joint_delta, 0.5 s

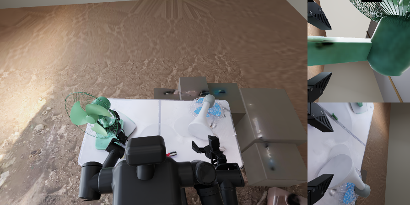R joints 67 -8 -47 -158 -33 35 27, 267 -348 214, 79 21 -58, 25 -97 -1, 108. L joints -9 16 -27 -73 -4 -25 72, 525 312 206, 70 65 30, 69 -73 -1, 108. Camera -150 -30 1304, 55 -3 -83, -9 -100 -2

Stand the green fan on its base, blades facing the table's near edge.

L552544488471610470377499
